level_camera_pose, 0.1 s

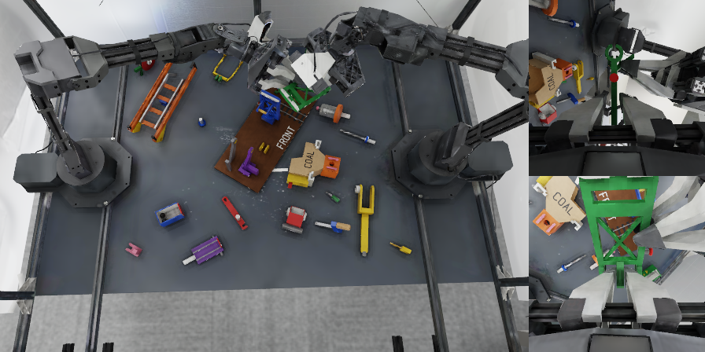R 124 719 465, -22 97 7, -61 -20 76, 10. L 60 714 444, 86 37 -34, 42 -90 9, 18. Camera 968, -1 95 30, 100 1 0
R531680366478597507439480576010 L515679361586537466542410509018

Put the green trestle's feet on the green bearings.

R531680366478597507439480576000 L515678361586537466542410509000
